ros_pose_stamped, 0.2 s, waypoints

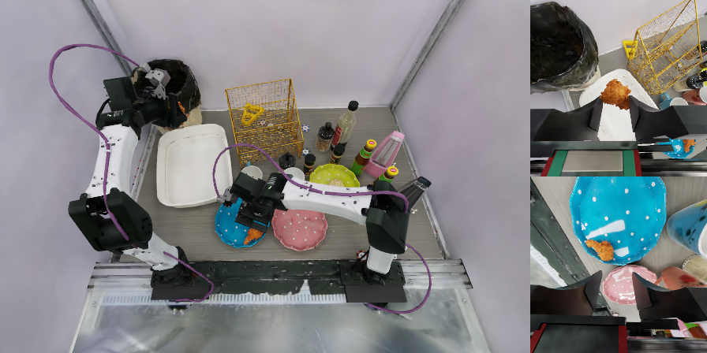R 159 47 98, 12 31 -94, 96 -27 3, 60. L 455 317 285, 80 -37 -48, -41 -91 2, 50. Camera -119 17 849, 51 2 -86, -1 -100 -3
right_pose: {position: {x: 0.1594, y: 0.0472, z: 0.0983}, orientation: {x: -0.785, y: -0.596, z: -0.143, w: 0.089}}
right_gripper: {position: 0.0596}
left_pose: {position: {x: 0.4547, y: 0.3172, z: 0.2845}, orientation: {x: 0.841, y: -0.174, z: 0.499, w: 0.115}}
left_gripper: {position: 0.0503}

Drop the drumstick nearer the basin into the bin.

right_pose: {position: {x: 0.1389, y: 0.0798, z: 0.0692}, orientation: {x: -0.695, y: -0.700, z: -0.113, w: 0.119}}
right_gripper: {position: 0.0602}
left_pose: {position: {x: 0.5190, y: 0.3578, z: 0.3175}, orientation: {x: 0.812, y: -0.084, z: 0.573, w: 0.068}}
left_gripper: {position: 0.0094}
